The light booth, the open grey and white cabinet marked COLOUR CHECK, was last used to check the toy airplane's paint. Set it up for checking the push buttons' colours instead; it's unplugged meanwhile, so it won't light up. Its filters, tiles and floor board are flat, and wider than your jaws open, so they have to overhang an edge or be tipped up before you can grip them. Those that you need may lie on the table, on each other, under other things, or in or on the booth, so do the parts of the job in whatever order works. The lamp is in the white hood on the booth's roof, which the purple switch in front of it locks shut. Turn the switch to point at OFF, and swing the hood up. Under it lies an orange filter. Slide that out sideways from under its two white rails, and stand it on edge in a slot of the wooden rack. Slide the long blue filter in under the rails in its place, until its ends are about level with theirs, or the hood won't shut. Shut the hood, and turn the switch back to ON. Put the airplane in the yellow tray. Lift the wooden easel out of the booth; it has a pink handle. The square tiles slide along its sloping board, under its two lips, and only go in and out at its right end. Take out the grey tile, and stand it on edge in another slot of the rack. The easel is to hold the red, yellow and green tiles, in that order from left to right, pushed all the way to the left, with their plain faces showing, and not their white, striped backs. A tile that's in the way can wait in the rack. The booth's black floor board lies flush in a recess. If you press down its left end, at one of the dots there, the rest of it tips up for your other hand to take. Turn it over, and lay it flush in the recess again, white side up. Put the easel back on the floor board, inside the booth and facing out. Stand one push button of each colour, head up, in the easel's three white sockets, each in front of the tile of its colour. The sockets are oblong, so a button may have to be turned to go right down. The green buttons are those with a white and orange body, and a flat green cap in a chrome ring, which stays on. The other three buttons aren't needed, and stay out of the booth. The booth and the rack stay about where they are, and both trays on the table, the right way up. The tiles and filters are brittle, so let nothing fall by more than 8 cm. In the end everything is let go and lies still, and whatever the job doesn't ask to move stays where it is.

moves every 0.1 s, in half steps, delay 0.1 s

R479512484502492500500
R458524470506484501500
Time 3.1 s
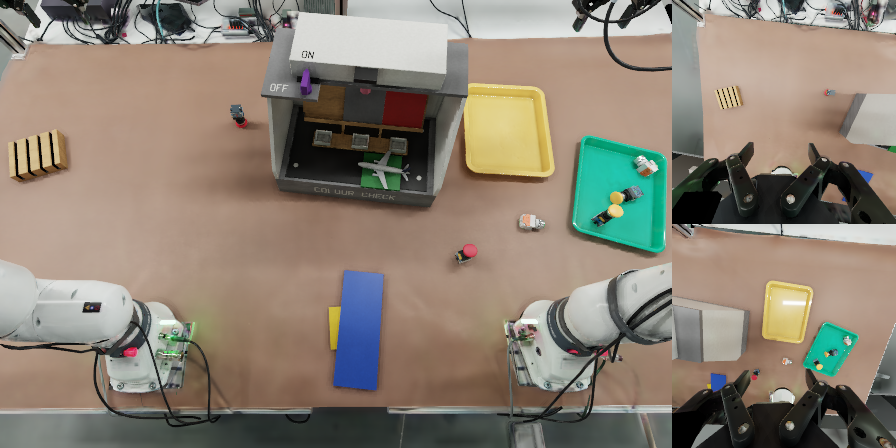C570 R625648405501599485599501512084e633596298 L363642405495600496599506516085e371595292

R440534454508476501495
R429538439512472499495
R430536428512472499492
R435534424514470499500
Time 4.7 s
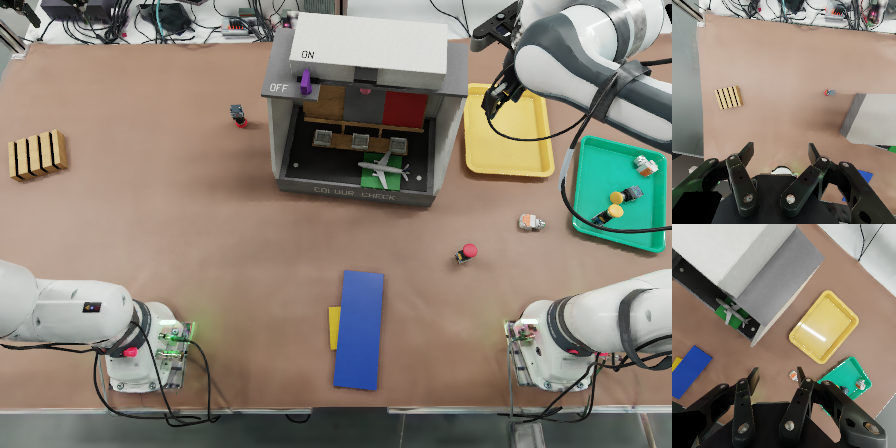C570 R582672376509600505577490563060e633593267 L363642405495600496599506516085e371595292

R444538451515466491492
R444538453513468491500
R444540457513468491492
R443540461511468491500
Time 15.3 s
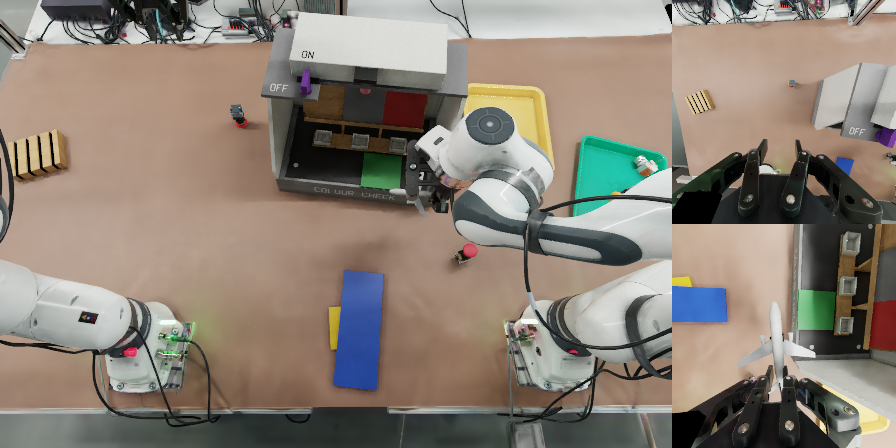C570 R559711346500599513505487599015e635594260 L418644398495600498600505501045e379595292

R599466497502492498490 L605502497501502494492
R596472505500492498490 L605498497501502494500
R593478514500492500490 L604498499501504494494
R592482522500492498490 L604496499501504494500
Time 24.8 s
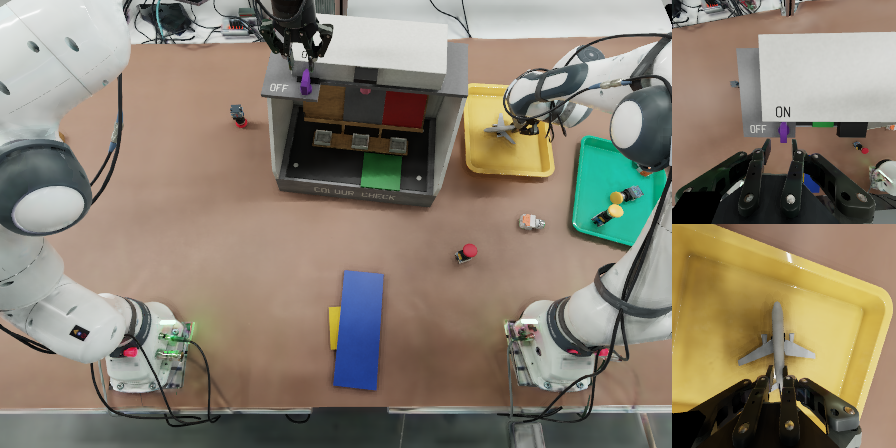C570 R639761429496599514480486597015e630619334 L479656393500600499599500489034e398606309

R498498496
R498498496
R498498496
R498498496
R500498496
R500498496
R500498496
R500498496498500500525
R500498496498500500525
R500498496498500500525
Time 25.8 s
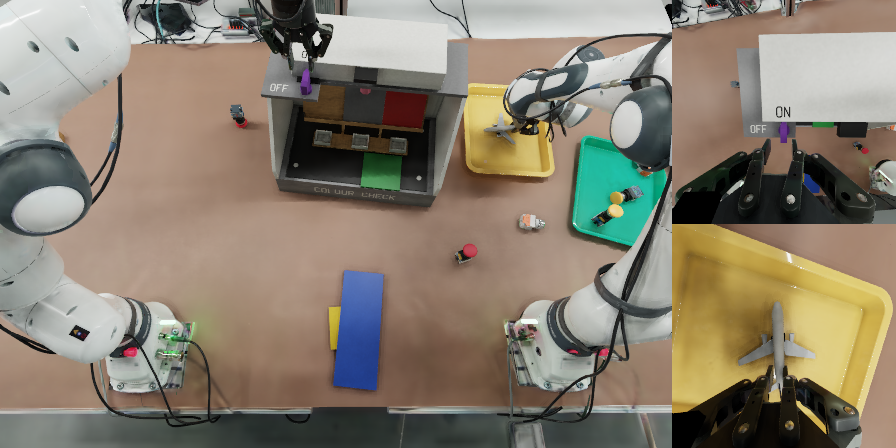C570 R639761429496599514480486597031e630619334 L479656393500600499599500489034e398606309

R500498496498500500515
R500498496
hold
hold
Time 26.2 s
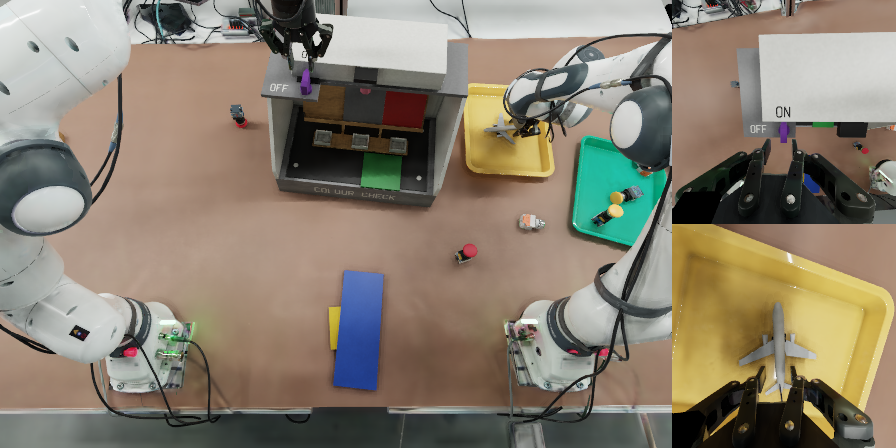C570 R639762428496599513480486597040e630619334 L479656393500600499599500489034e398606309

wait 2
R500496500
R502496500
hold
L502524498
L506546499
R500478496 L506562499
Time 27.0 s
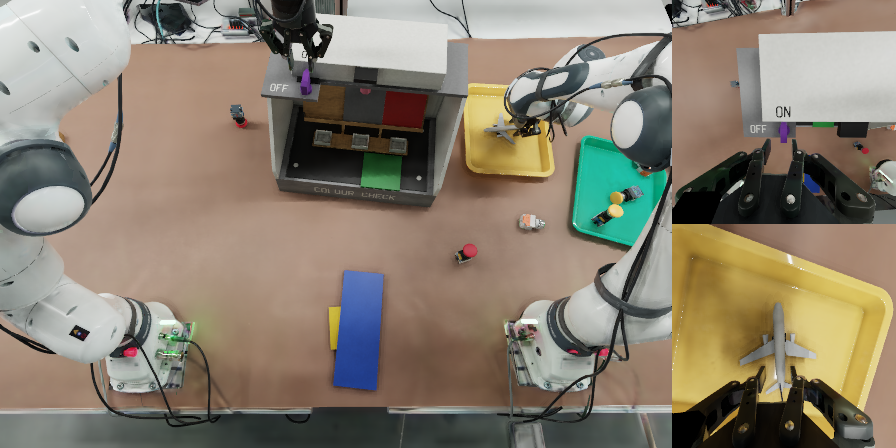C570 R639761428496599513480486597040e630618333 L480659393500600499599500488034e398606309

R501460494 L508564501
R501458494 L504548500
R501454490 L502534498
R499458486 L500524500
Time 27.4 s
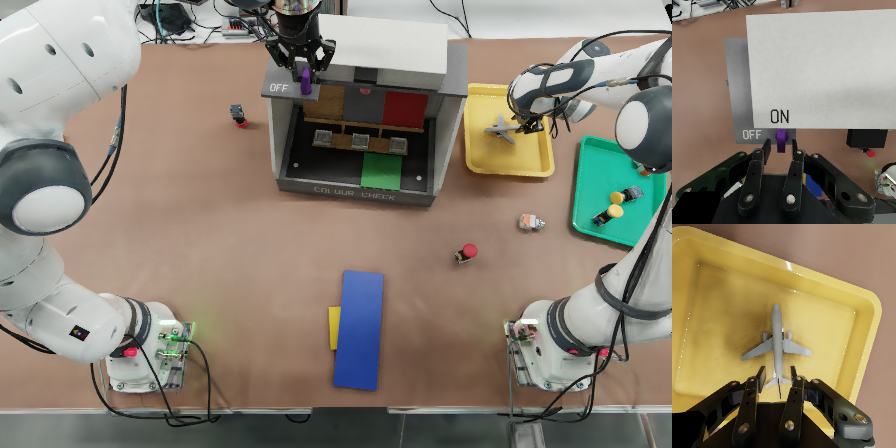C570 R639755429495599513479486597040e630616331 L480666393499600498599501488034e398606309

R500464482 L500520500
R500470480 L500520500
R500480482 L502516500
R500484482 L502510500
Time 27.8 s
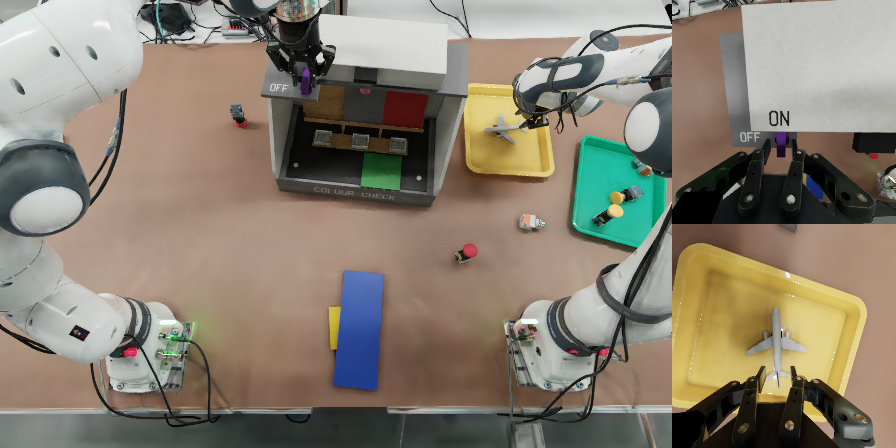C570 R639750429495599513479486597040e630613328 L480669393498600499599501488034e397606308

R499486484 L502506500
R499484484 L502502500
R499482484
R499482484
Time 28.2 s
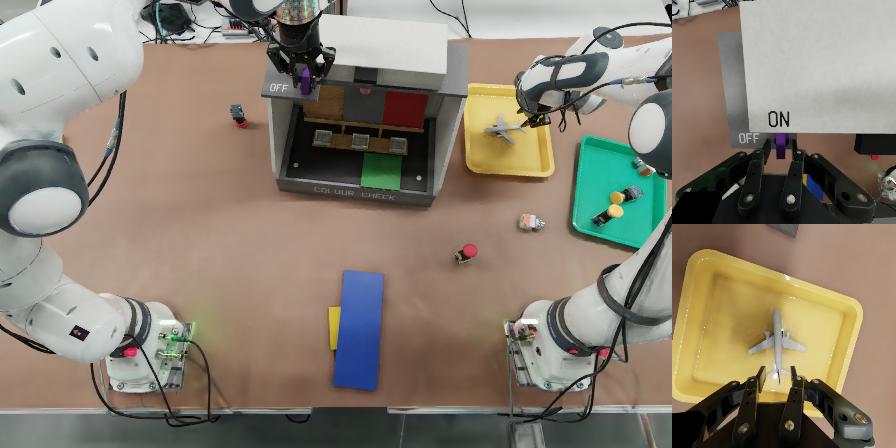C570 R639748428495599513479486597040e631612326 L480669393499600500599501488034e397605308

R499486484
R499492486
R499498486
R499502488 L504500498
